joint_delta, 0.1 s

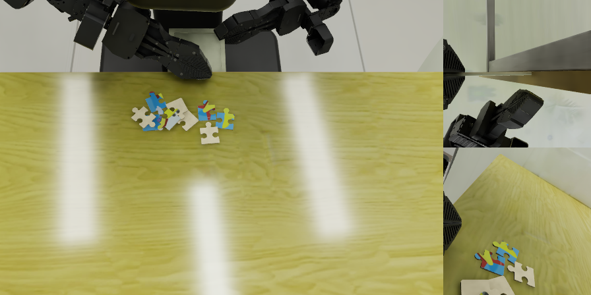R joints 68 -36 20 -143 -31 19 16, 41 30 27, 25 86 -45, 47 -51 -72, 0. L joints 67 27 -14 -95 57 7 -70, -74 67 -16, 42 -91 0, 0 0 100, 4. Camera 450 20 612, -40 5 -91, 3 100 5

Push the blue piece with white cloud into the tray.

R528499417498438461506500 L496483485499485496513496
